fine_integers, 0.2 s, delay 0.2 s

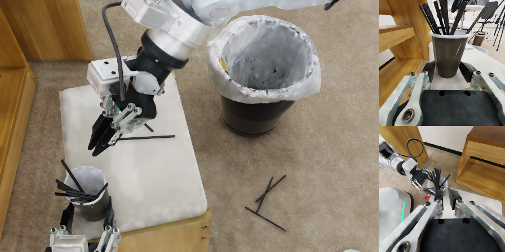R 458 51 554, 4 72 -69, 99 -14 -8, 14. L 434 95 455, 75 -62 -23, -64 -77 0, 56. Camera 130 149 1138, 39 -33 -86, -64 -77 0
45820,5120,55398,-18837,-15797,-7227,1358,43391,9467,45518,20454,-7418,16219,5576

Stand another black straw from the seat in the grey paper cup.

48935,-559,53670,-23394,-15206,-4674,1378,43386,9463,45511,20455,-7413,16215,5072
